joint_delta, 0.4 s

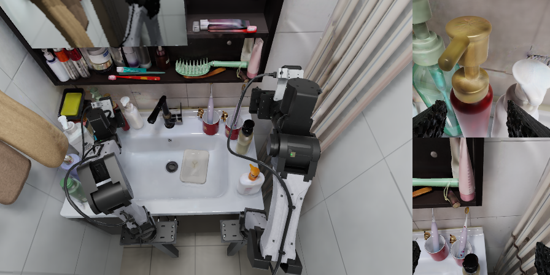R joints -10 64 108 -65 -4 -2, 265 -222 483, 93 -8 -37, -9 -100 0, 94. L joints 24 92 51 23 12 4, 452 351 190, 93 17 -32, 19 -98 2, 49. Camera -160 -32 946, 53 -1 -85, -2 -100 -1

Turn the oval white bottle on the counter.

R500500500500500500501 L525415439463634547501
